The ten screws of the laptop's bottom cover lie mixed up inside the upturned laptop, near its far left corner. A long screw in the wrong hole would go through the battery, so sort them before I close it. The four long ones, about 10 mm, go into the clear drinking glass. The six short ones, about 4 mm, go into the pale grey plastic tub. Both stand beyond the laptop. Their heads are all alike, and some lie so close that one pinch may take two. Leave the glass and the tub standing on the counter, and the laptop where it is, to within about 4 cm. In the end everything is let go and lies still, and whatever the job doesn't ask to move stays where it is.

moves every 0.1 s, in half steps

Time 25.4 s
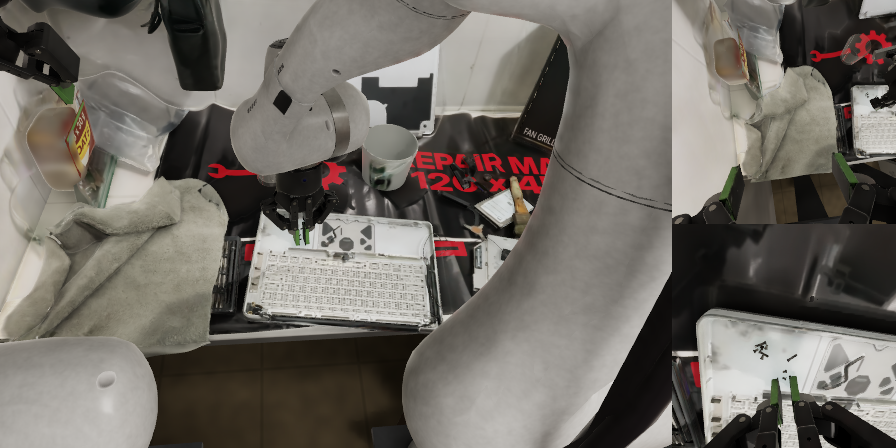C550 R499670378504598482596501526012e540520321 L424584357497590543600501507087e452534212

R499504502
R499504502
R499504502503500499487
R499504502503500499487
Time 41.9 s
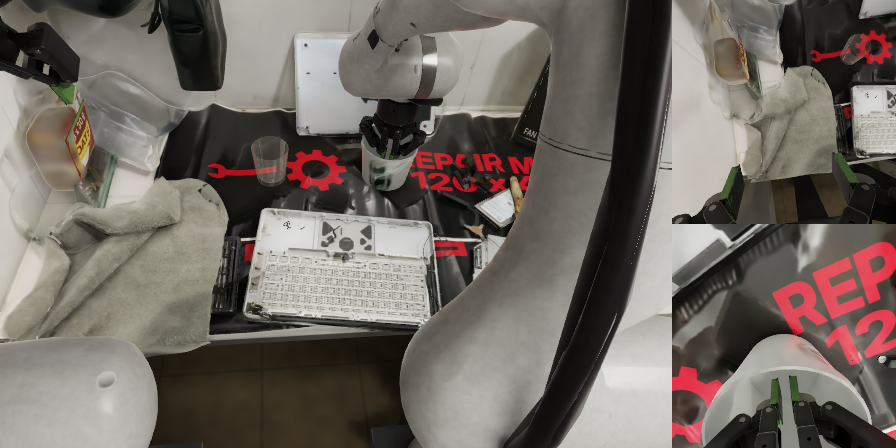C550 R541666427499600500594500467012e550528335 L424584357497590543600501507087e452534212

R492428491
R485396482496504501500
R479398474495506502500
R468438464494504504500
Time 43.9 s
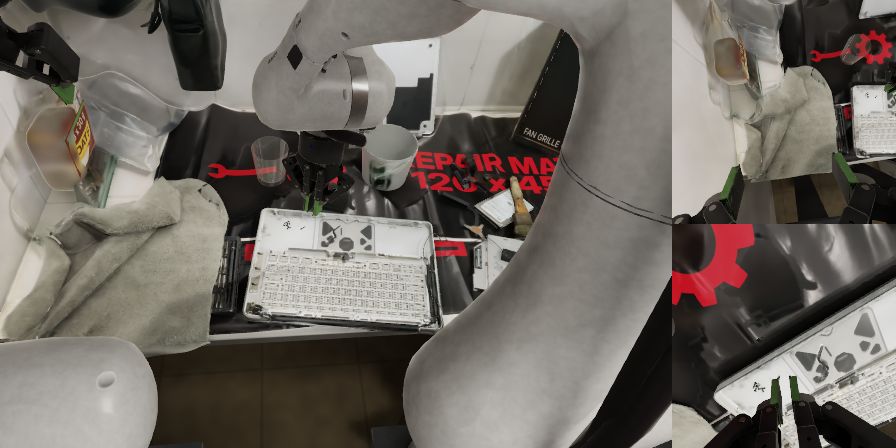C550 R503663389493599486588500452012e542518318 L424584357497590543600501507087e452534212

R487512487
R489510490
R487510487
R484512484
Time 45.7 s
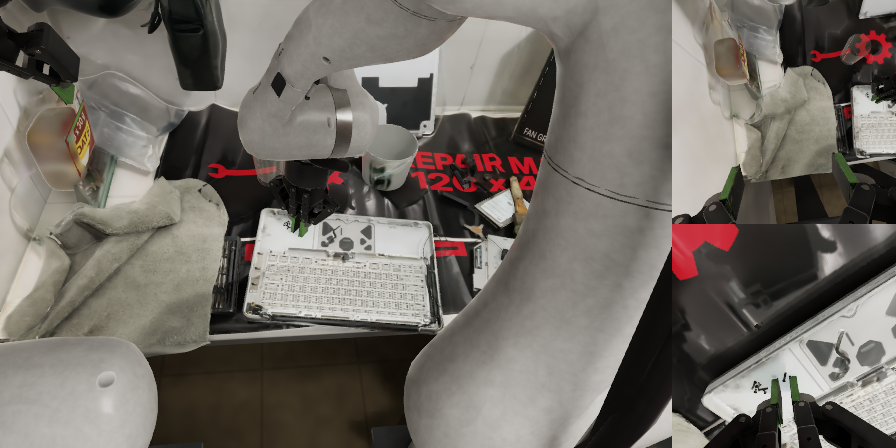C550 R498671384491598485587500450012e539520322 L424584357497590543600501507087e452534212

R500502500
R501504498499500502487
R500502500499500502487
R500502500499500502489
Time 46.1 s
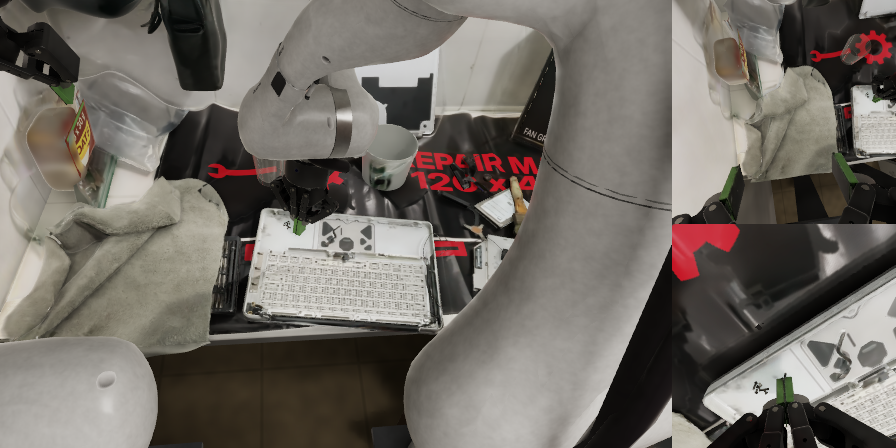C550 R498671384491598485587500450002e539520322 L424584357497590543600501507087e452534212

hold
R501476498
R501450498
R501454498
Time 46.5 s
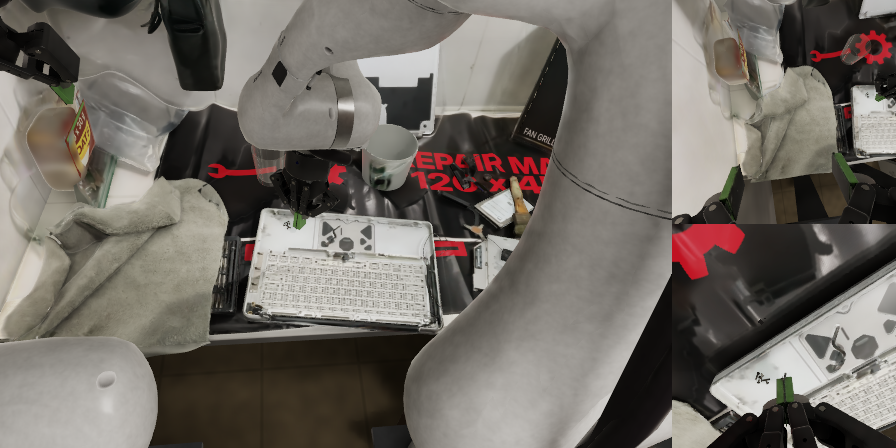C550 R498665384491598485587501450002e540519319 L424584357497590543600501507087e452534212

R501480496
R501510496
R499506502
R497494501
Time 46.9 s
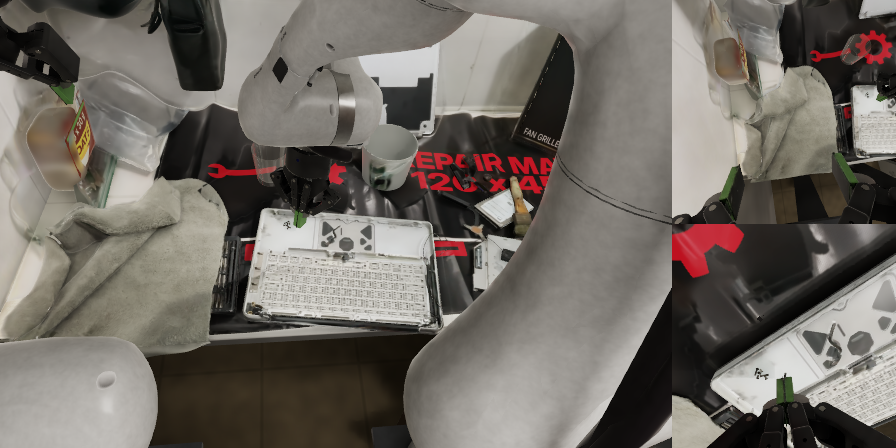C550 R498665384490598485587501450002e540518318 L424584357497590543600501507087e452534212

R498494499
hold
hold
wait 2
R489480526503498499497
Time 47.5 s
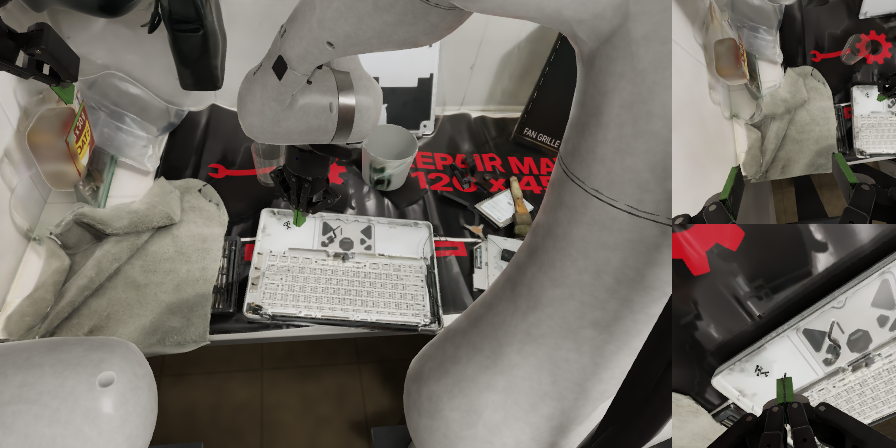C550 R497664384490598485587501450002e540518318 L424584357497590543600501507087e452534212

R477460554505496498497
R471444573504494495497
R473444573504494495497
R477458566504496495497
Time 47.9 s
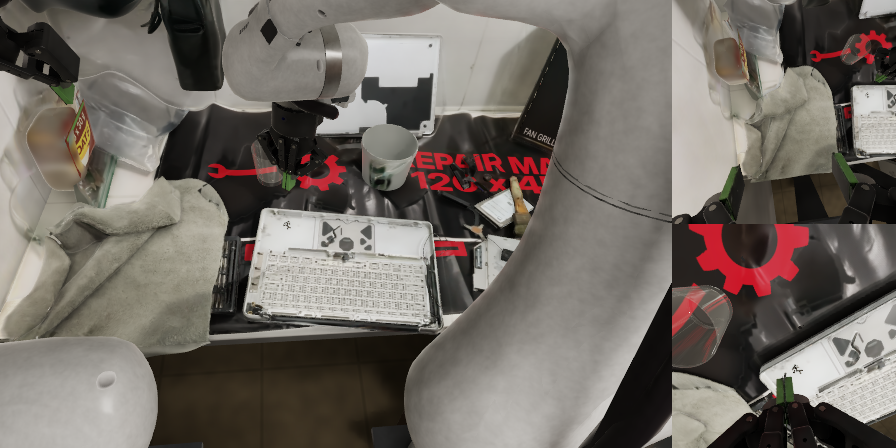C550 R492655397492599488588501453002e540519319 L424584357497590543600501507087e452534212

R479466554504496495497
R479476550504494493497
R479478556506494494497
R477486560506496496497
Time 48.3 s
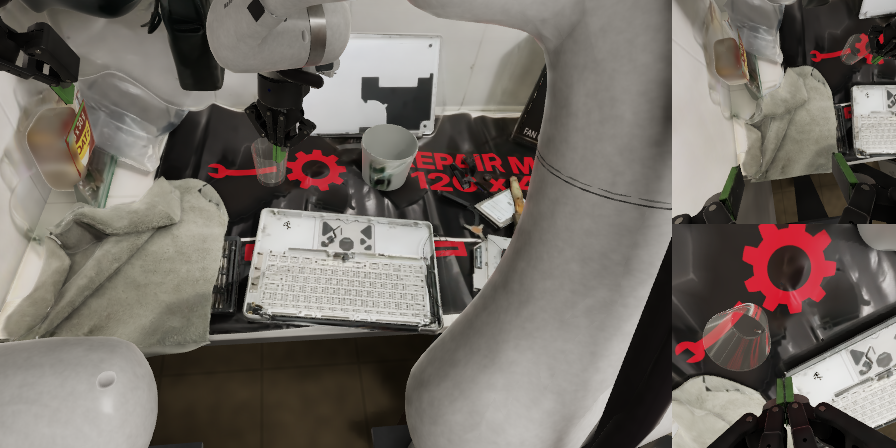C550 R487648410496600493590501457002e537522324 L424584357497590543600501507087e452534212

R479496561505496498497
R480512559506496496497
R479524554506494496497
R486540535506496496497
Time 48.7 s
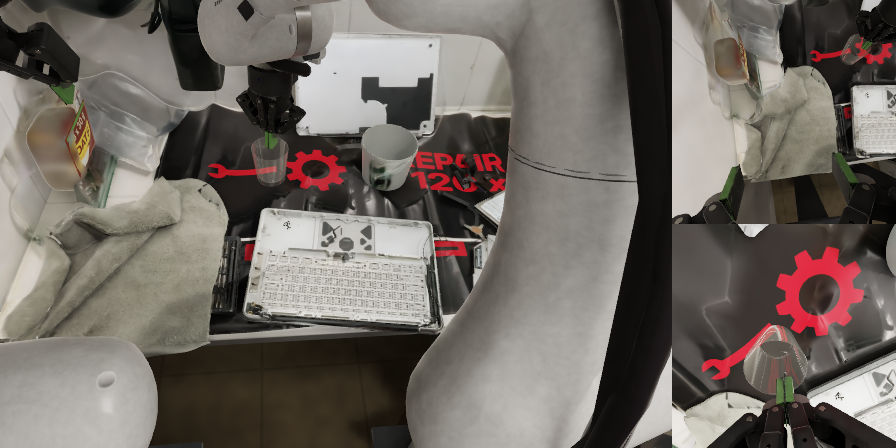C550 R482651421497600496592501460002e534528330 L424584357497590543600501507087e452534212

R494542519506496496497
R502538507503498497497
R501516504
R502514505503500499497
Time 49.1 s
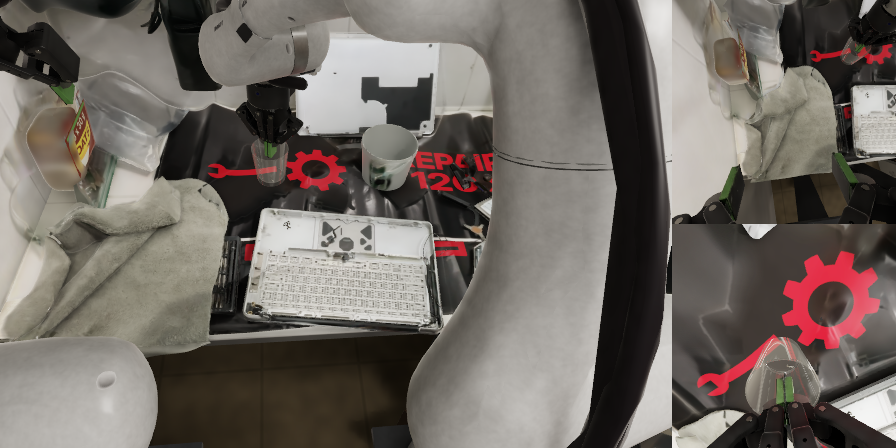C550 R482658422499600498592501461002e532531334 L424584357497590543600501507087e452534212

R499516504
R500522500
R501518503
R503512503
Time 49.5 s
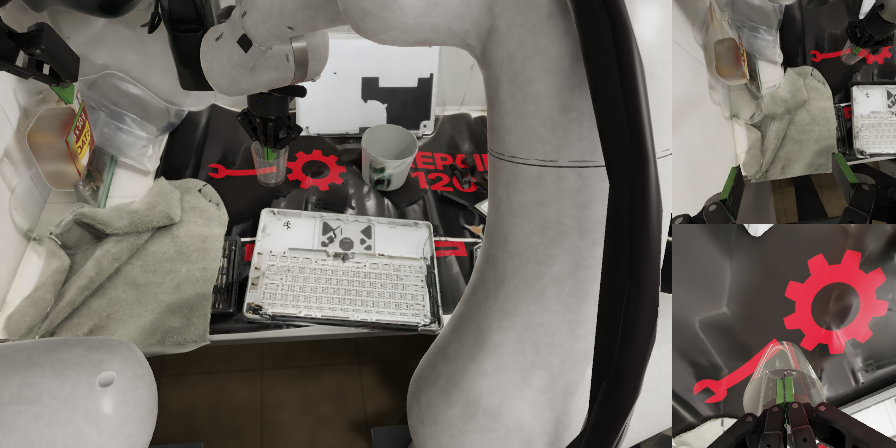C550 R482661422499600499592501461002e531532335 L424584357497590543600501507087e452534212

R501512503501498498497
R499514502
R499512504
R501504503
